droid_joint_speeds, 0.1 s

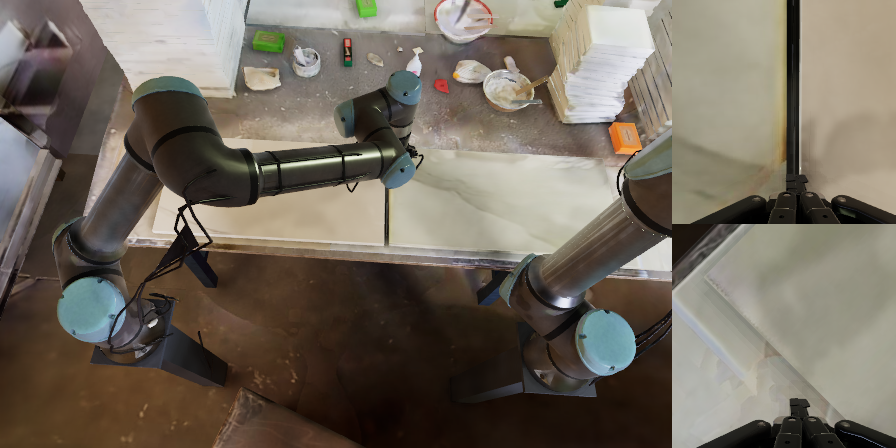R joints 44 -82 124 -133 -90 -1, 407 -733 44, 1 0 -100, 71 71 0, 0. L joints 29 -45 69 -114 -90 -61, 482 -97 32, 0 1 -100, -1 100 1, 2. Camera -198 11 1064, 43 2 -90, 6 -100 1

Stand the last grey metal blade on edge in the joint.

[0.01, 0.04, 0.02, -0.07, 0.00, 0.01, 1.00, 0.00, -0.01, 0.01, -0.01, 0.00, 0.00, 0.82]
